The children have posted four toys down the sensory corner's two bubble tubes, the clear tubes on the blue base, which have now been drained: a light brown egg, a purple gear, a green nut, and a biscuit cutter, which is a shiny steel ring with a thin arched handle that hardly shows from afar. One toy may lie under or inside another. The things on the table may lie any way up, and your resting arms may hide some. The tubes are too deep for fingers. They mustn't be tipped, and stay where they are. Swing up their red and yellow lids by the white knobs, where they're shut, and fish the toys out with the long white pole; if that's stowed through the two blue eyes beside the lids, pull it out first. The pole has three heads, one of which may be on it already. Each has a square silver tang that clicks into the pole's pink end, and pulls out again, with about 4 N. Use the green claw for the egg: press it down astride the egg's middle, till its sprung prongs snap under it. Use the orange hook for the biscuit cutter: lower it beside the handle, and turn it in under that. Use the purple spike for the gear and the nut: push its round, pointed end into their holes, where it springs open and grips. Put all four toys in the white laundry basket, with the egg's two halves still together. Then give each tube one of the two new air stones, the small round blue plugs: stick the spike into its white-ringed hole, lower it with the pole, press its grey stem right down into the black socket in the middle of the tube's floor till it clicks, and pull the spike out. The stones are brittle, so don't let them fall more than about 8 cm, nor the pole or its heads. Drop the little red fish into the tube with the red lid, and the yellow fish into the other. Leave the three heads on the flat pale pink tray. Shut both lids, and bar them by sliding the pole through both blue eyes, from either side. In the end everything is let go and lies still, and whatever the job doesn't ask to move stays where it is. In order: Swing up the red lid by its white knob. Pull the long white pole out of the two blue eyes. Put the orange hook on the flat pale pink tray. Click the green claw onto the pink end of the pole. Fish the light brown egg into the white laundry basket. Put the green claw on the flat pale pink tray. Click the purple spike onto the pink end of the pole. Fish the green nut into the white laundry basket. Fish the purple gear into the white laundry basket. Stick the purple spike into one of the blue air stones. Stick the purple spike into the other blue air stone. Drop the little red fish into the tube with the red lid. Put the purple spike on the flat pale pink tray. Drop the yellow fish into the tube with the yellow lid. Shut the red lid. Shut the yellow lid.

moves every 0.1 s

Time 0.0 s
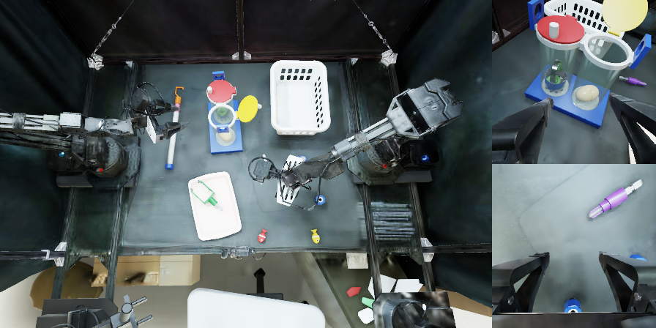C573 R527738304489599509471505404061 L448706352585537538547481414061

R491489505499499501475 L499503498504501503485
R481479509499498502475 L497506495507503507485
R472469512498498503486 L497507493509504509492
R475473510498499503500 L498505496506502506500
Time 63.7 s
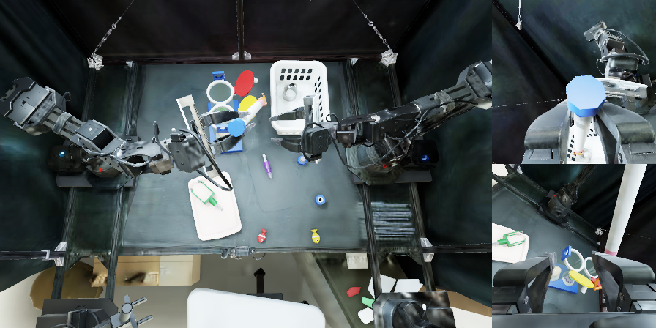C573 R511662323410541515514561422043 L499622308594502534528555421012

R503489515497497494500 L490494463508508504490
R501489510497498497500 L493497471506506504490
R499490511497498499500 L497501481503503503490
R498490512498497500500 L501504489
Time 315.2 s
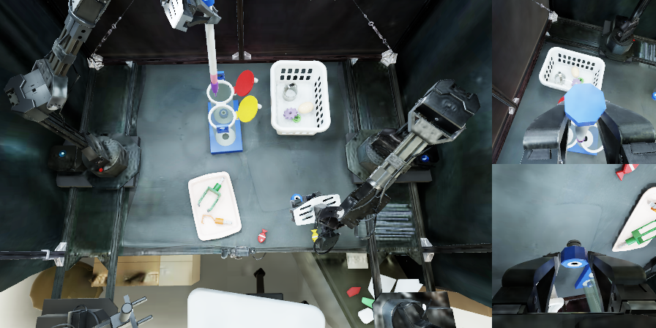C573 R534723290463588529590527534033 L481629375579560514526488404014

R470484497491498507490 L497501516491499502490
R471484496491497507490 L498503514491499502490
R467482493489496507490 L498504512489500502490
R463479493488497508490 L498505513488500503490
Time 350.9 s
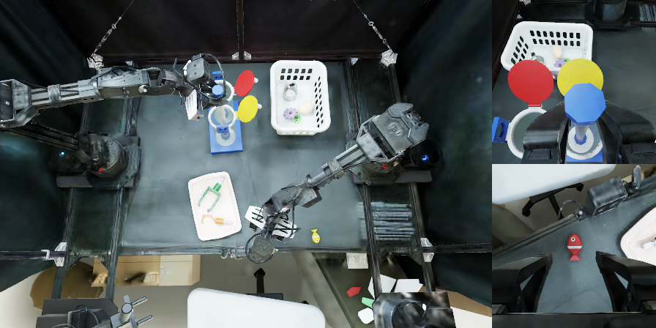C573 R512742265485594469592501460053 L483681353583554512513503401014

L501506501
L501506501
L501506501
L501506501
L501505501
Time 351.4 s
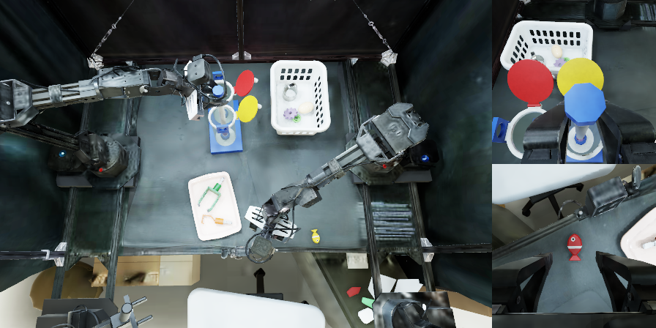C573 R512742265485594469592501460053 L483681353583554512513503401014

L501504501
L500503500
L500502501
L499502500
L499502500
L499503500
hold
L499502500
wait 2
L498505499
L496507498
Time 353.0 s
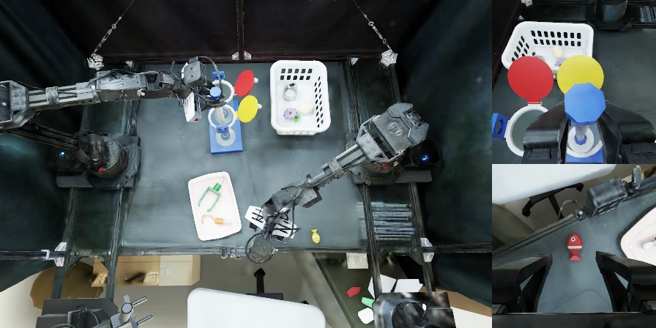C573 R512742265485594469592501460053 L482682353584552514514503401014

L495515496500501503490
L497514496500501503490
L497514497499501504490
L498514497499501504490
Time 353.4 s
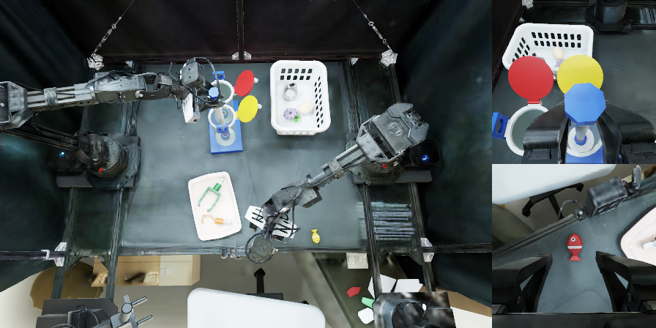C573 R512742265485594469592501460053 L481682353585551514514503401014

L503506500499501504490
L508500503499501504490
L508495504499500504490
L507489504
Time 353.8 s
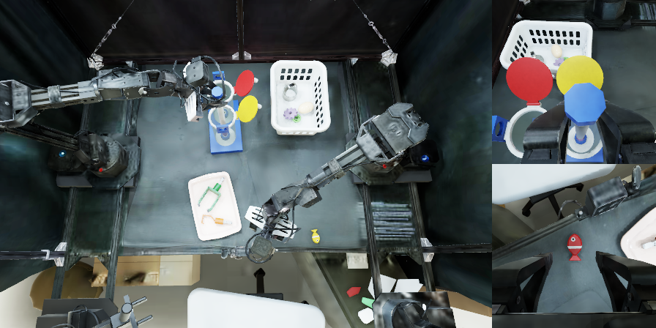C573 R512742265485594469592501460053 L483682353583554512513503401014

L505484503
L504479503
L503469502
L502461502
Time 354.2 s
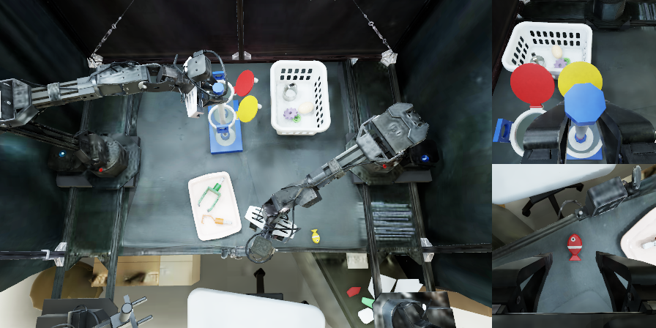C573 R512742265485594469592501460053 L484676353582556512513503401014

L501456502
L499454501
L499469500
L500482500
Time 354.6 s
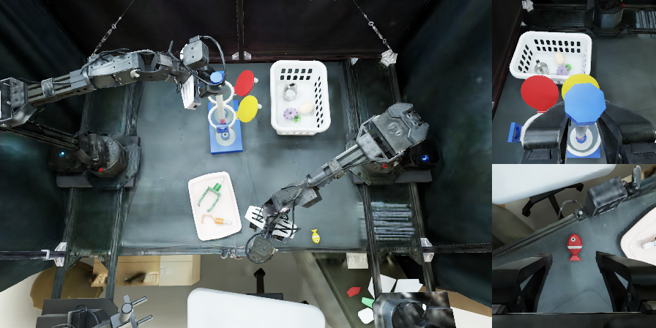C573 R512742265485594469592501460053 L483666353582556512513503401014

L500488500
L501489500
L501491500
L501491500
L501491499
L501491500
L501490499
L501491500
L501491499
L501491500
L501491500
L501491500
L501491499
L501490499
L501490500
L501492499
L501490500
L501492500
L501490499
R499509497 L501491500
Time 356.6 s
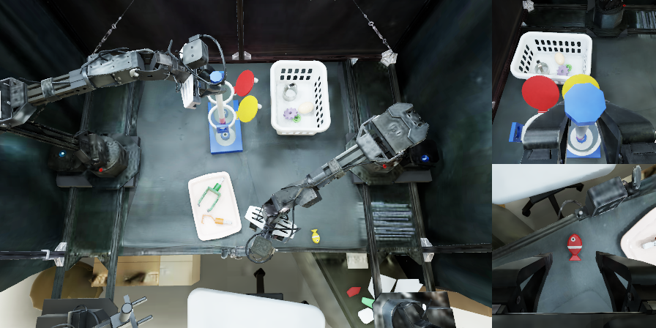C573 R511742265485594469592501460053 L483666354582556513513503401014

R497518495 L501491500
R497520493499499500500 L501491499
R497516492 L501491500
R498513493 L501491499
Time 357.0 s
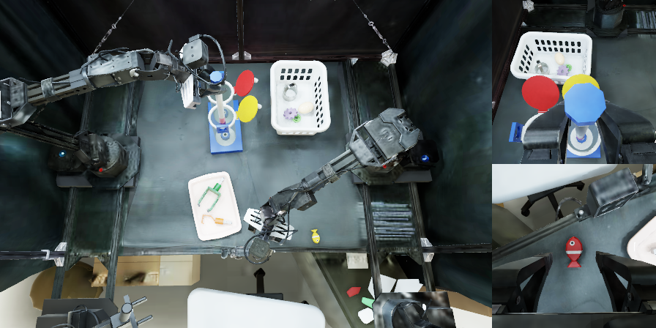C573 R511749264486594469592501460053 L483666354582556513513503401014

R498509493 L501490500
R498506493 L501491499
R497504494 L501492500
R498503494 L501491500
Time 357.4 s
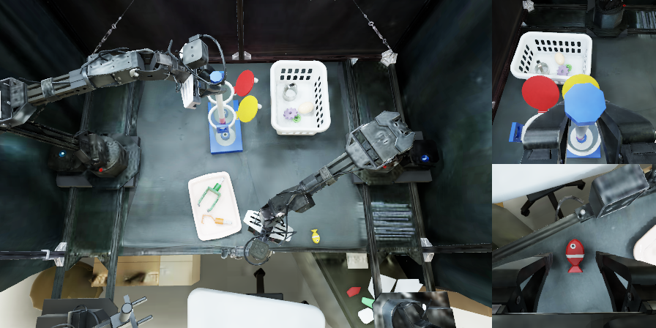C573 R511752263486594469592500460053 L483666354582556513513503401014

R498503493 L501491499
R497504493 L501491500
R498504493 L501491500
R497500494500499501460 L501492500
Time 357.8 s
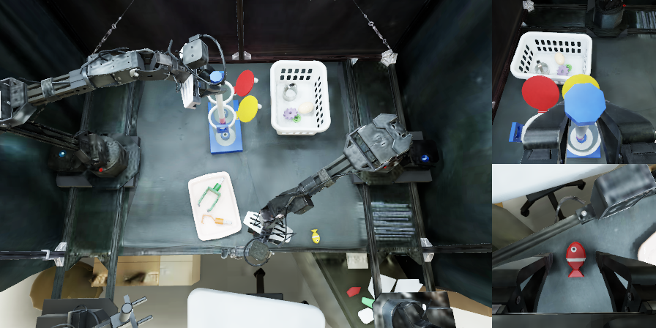C573 R511754263486594469592500461046 L483666354582556513513503401014

R497499495500499501460 L501491500
R498499496500499501461 L501491499
R498499497499500501477 L501492500
R498499497499500501478 L501492500
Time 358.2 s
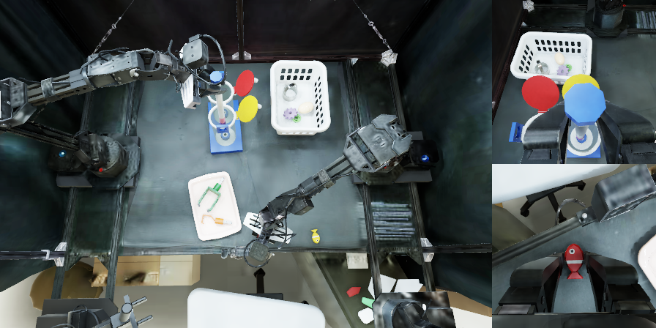C573 R510754262486594469592501461023 L483666354582556513513503401014

R498499498500500500478 L501491500
R499499498 L501491500
R499499498 L501491500
R499499498 L501492500
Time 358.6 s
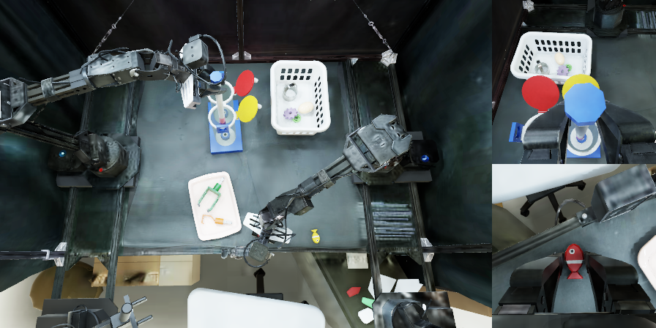C573 R510754262486594469592501461023 L483666354582556513513503401014

R499499498 L501492500
R499499498 L501491499
R499499498 L501491500
R498499498 L501491500
R498499498 L501491500
R499499498 L501492500
R499499498 L501491500
R499499498 L501491500
R499499498 L501491500
R498499498 L501491500
R499498498 L501491500
R499498498 L501491500
R499498498 L501491499
R499485498 L500468498
R498470497 L500446497
R498454502499501502490 L500437496
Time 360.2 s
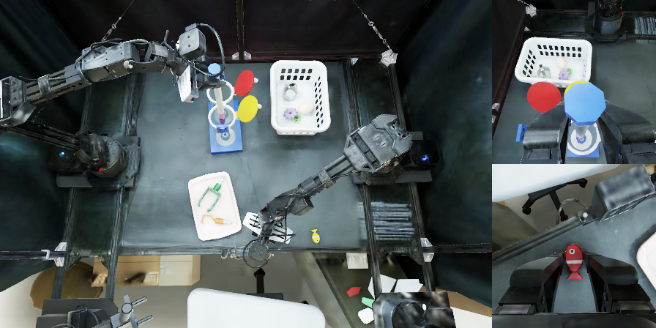C573 R511751262488595470592499461023 L483656354582556513514503401014

R496442507498502503490 L500439495
R497442521499509504490 L499442495501500500490
R499446534499516505490 L499443495
R499451544500520505490 L495445488502502497490
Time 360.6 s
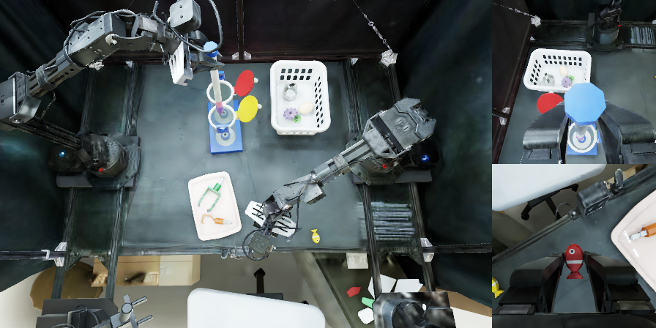C573 R511733269481594471587502450023 L483637353582556514514504401014

R500456548501522504490 L491448481503503495490
R500462542501519504490 L486460471505505493490
R500467537501517504490 L482472466507506492490
R501472533501515503490 L479478464507506491490
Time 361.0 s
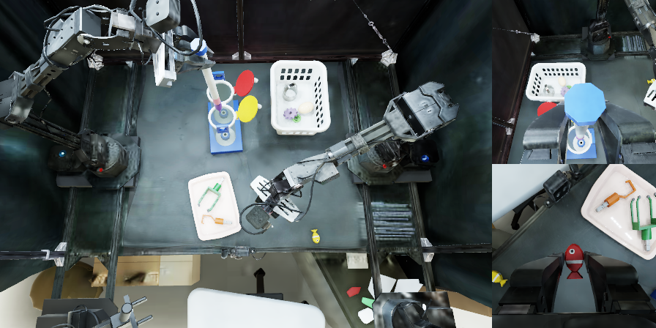C573 R510721281472593477574505433023 L480626345585551513509510401014

R500472533501515503490 L478483464507506491490
R499472533501515503490 L480487463507506492490
R499473532501514503490 L482490465507505493490
R498473533501515503490 L482492465507505493490
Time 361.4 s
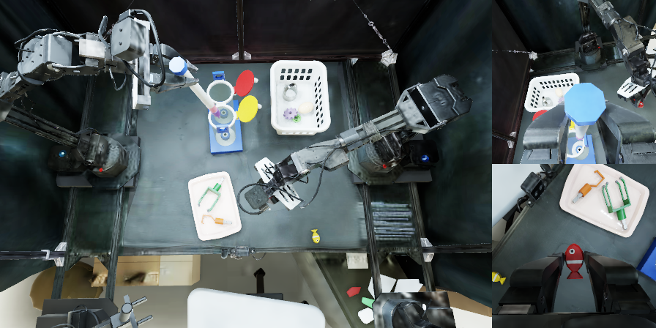C573 R509713291467593483561507421023 L473621332591541510503518402014

R497471533500515503490 L482495463508505493490
R495470532500515503490 L482496464508505493490
R493468533500515504490 L482496463508506493490
R493468533501515505490 L482497465508505492490
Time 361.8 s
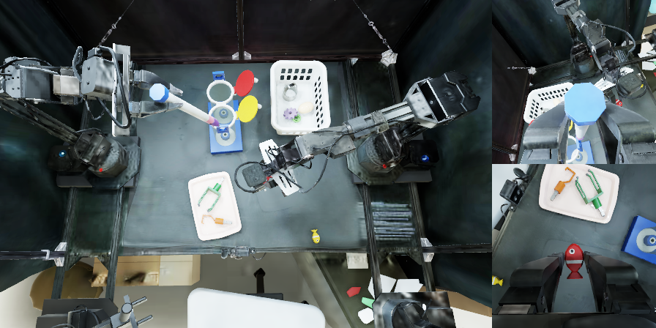C573 R508705301463592490545508411023 L467619319594533507498527404014

R493470533501515505490 L483497465508505493490
R492471533501515504490 L483497464508505493490
R492472534501515504490 L482498465508505493490
R492472534501515504490 L482497466508505492490
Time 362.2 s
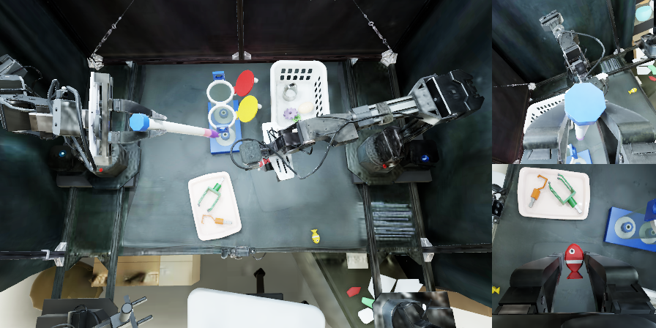C573 R506696313459591499526510404023 L461618303597523502493537407014

R491474535501515504490 L482496466509505492490
R489476535501515504490 L482497465509505492490
R488476536501515505490 L482496464508504492490
R487479538501516504490 L489498476506502495490
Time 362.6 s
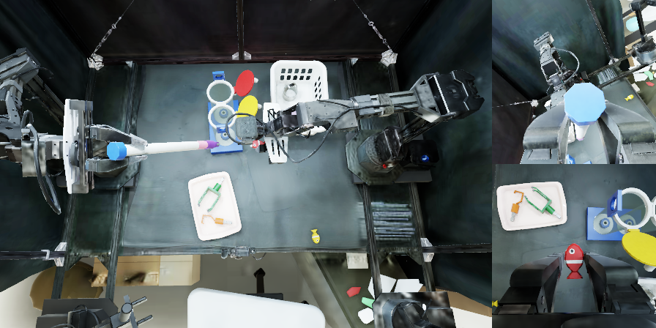C573 R503689322456590506511511401023 L455617292599515497490545411014

R485482540501517504490 L496500489503500497490
R486486536501515503490
R485489537501516502490
R483491539501517502490
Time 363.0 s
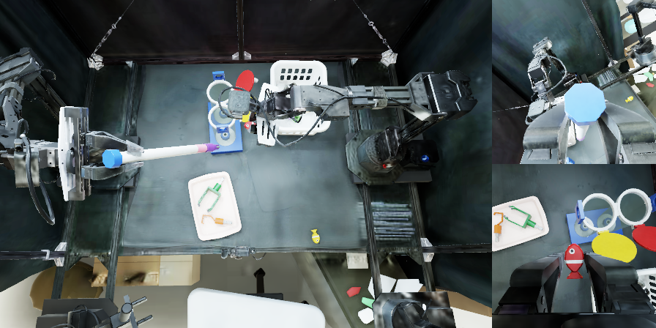C573 R498683335455588515489511401023 L454617289599513496490547412014

R485494535501515502490
R484497537502515503490
R482499538502516503490
R484501534501514502490
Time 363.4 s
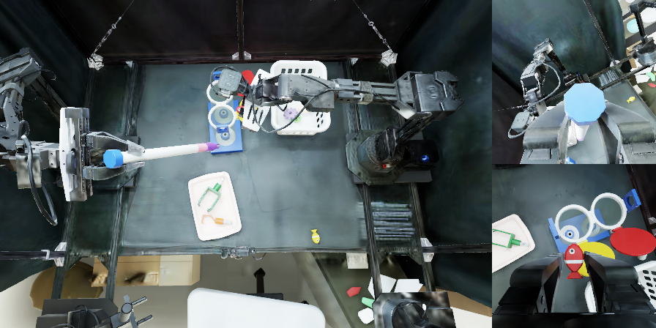C573 R493682345456587523472511405023 L454617289599513497491547412014

R483503536501515502490
R482506537502516503490
R483507535502515503490
R482507535502515503490
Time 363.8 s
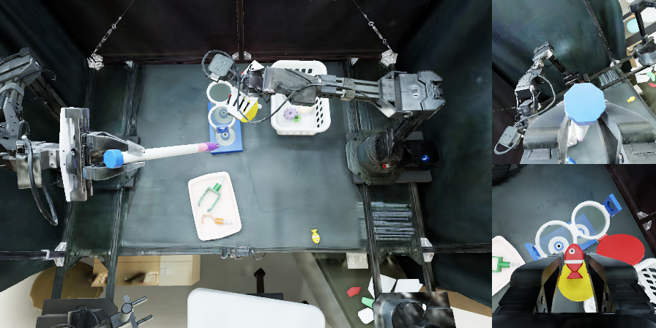C573 R486685357460586532453511412023 L454617290599513497492548412014

R480509537502516503490
R482510535502514503490
R483511537502514503490
R482512538502516503490
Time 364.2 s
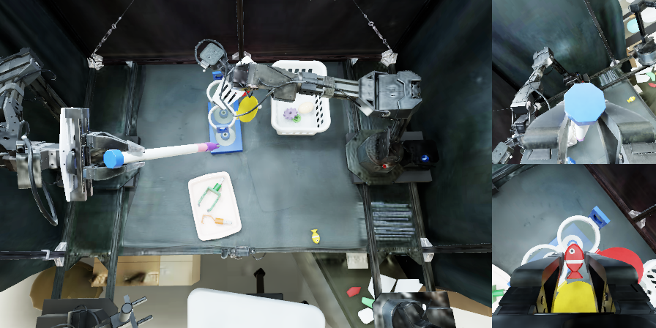C573 R480690366463585538440510420023 L454617290599513497492548412014

R484511535502514503490
R490515527502510502490
R494517520502507501490
R495516514502505501490
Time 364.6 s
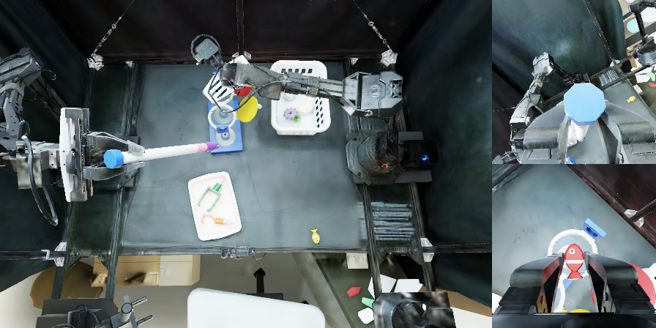C573 R475697374467584543429509430023 L454617289599513497492548412014

R497513511501503501490
R500511509
R502511508
R502511507
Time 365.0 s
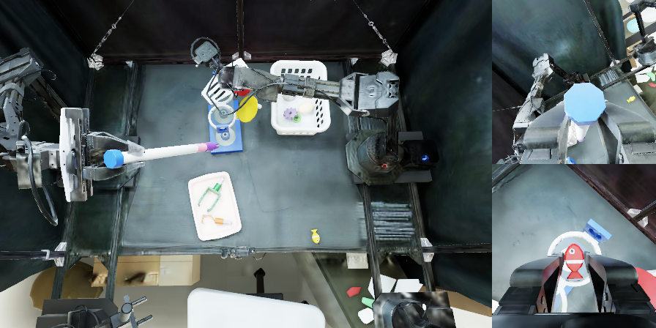C573 R474700375467584544428508431023 L454617289599513497492548412014

R503510506
R503508506
R502508506
R502507506
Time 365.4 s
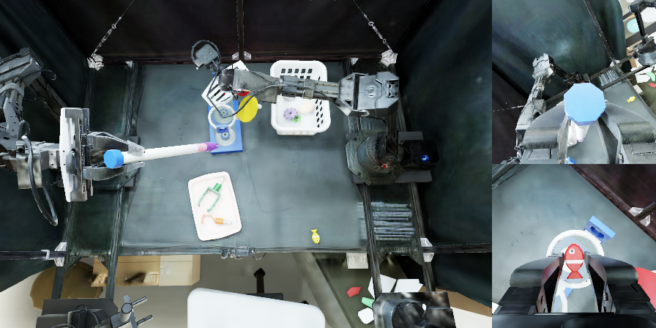C573 R473703375467584544428508431023 L454617289599513497492548412014

R503509507
R502506506
R503503506
R503501506
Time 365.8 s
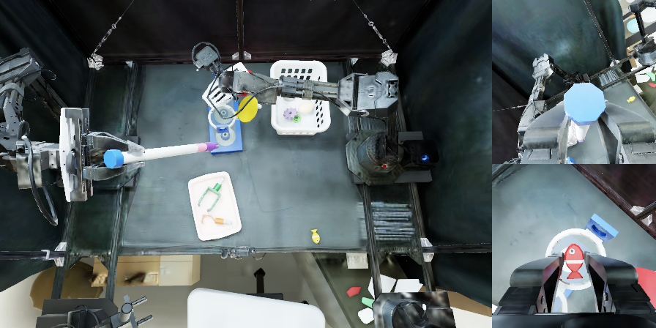C573 R473705375467584544428508431023 L454617289599513497492548412014

R503501506502502500522
R502500506502502500522
R502501506501501499517
R502501504
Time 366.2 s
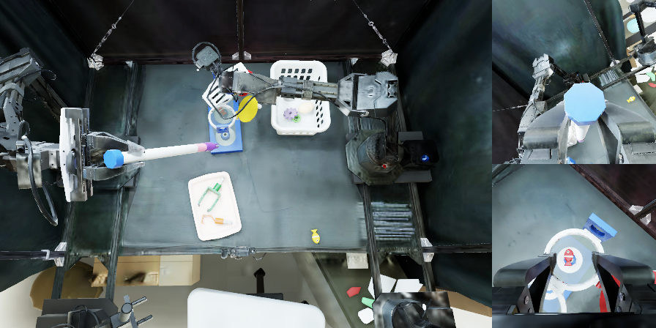C573 R474705376468584544427508432043 L454617289599513497492548412014

R501498504
R501498505
R501497505
R500496504
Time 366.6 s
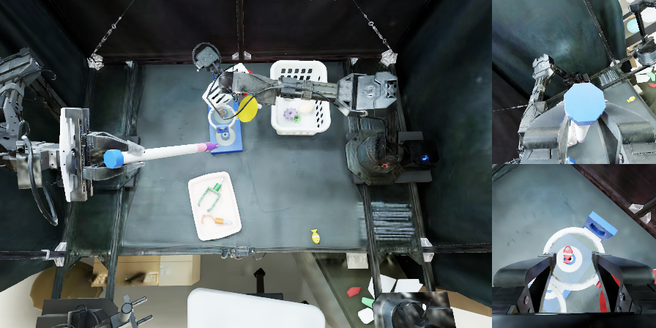C573 R474706376469584544427509432043 L454617289599513497492548412014

R500497504
R500497505
R500497505
R501496504
R501496505
R500497505
R500497504
R501497504
R501496505
R501496504
R500497505
R501496504
R500496504
R501497505
R501496505
R501496505
R500496504
R500497505
R501498504
R500497503
R501496504
R500497504
R500497504
R500498503
R500497502
R499497501
R499497502
R499497502
R500496502
R499497502
R500498502
R500498502
R500497502
R500483498 L508494498502501498490
R501468495 L518489495503502496490
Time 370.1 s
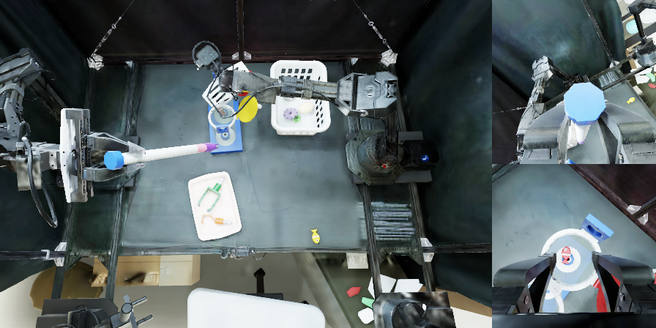C573 R474704376469584545427510432043 L455617288599512496491549413014

R501457490 L524485495504502494490
R500466491 L517488498502501495490
R502465486502497503500 L517489496502501495490
R506459484503495504500 L521489493503502494490
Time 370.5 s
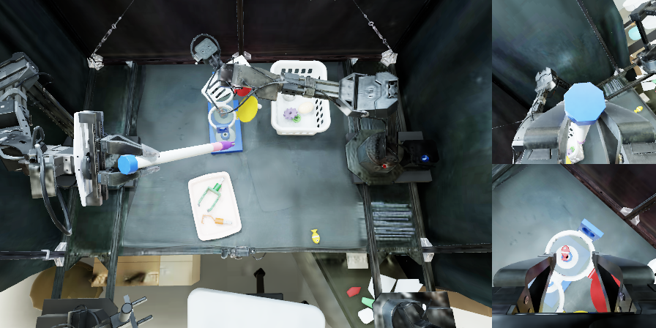C573 R476695374470584545428511432043 L462614286600506494492553416014

R507452481504494504500 L526488493503502493490
R510452479505493504500 L517490497502501495490
R512453476506492505500 L507492500501500497490
R513456475506491505500 L501493502
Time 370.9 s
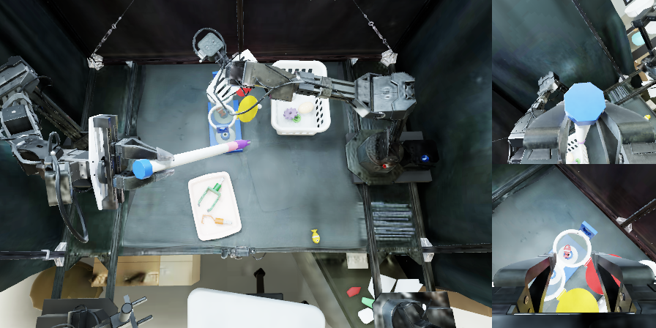C573 R479681368463580547433512427043 L468613285600502493493556417014

R514461475506491503500 L500494502
R514463476506491503500 L500494502
R515462476506491503500 L500494502
R510473482505494502500 L499494503
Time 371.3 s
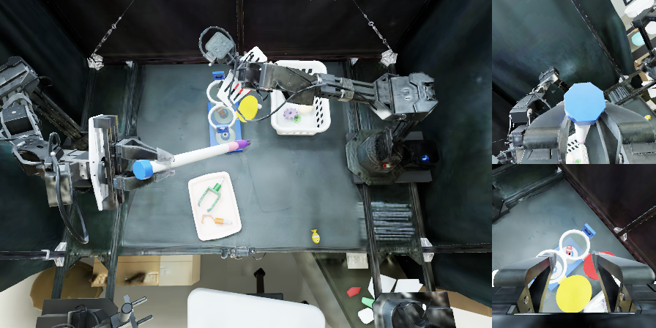C573 R483670361456576548440514422043 L468613284600502493493556418014

R510476481505493502500 L499494503
R512474478506491502500 L499494503
R514467473507490504500 L499494503
R510477478505493503500 L499494503
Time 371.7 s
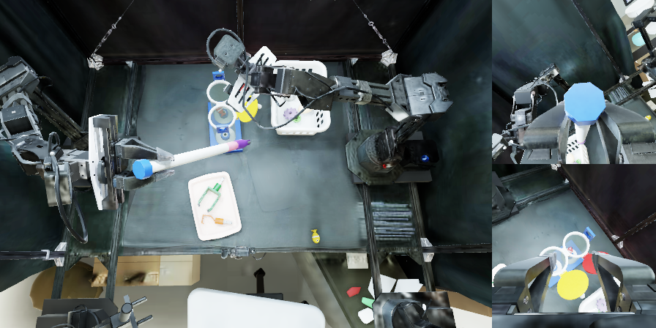C573 R486661355449571549446518418043 L468613285600502493493556418014

R509482476506492503500 L500495502
R511482473508489503500 L500495502
R511480469509488504500 L500496502
R512482464510486505500 L500497502
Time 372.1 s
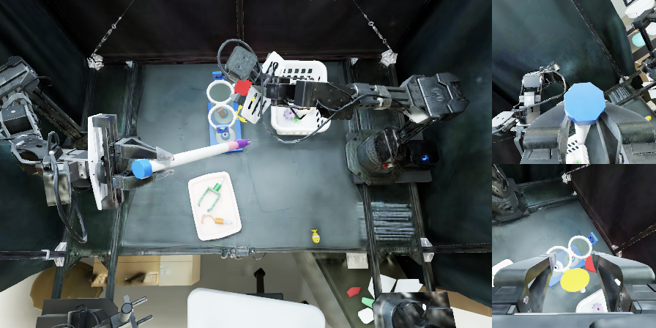C573 R490653345439564548456523413043 L468612285600502493493556417014

R512487462511486505500 L500497502
R510491468509488504500 L500496502
R511494466509488504500 L500497502
R512496465509488504500 L500497502
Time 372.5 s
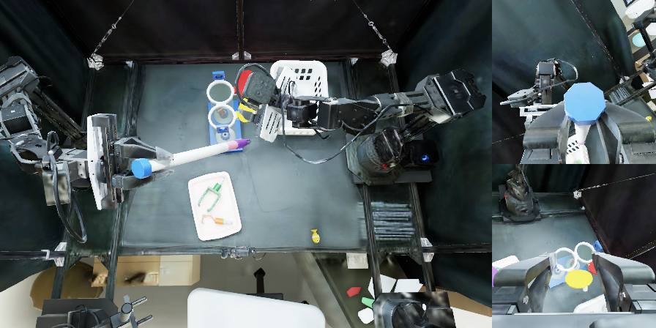C573 R495649334429555545468531411043 L468612285600502493493556417014

R511498465508488504500 L500497502
R512499461508488503500 L500498502
R514501462509488502500 L500498502
R515502459509488502500 L500498502
